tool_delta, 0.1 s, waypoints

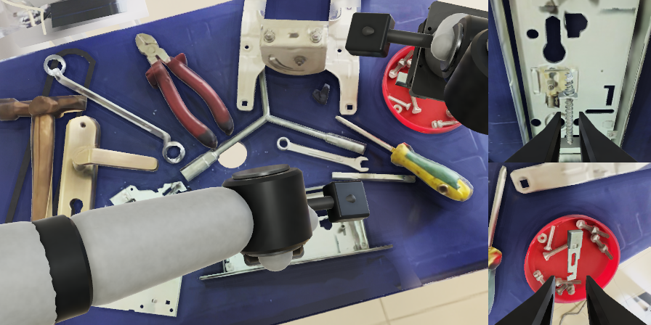R 187 590 273, 1 98 21, 25 -20 95, 27. L -9 651 97, 0 100 -1, 16 -1 -99, 15. Camera 674, -6 96 27, 100 6 0

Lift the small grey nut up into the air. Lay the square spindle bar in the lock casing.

R500501500500500500502 L499499486500500499501
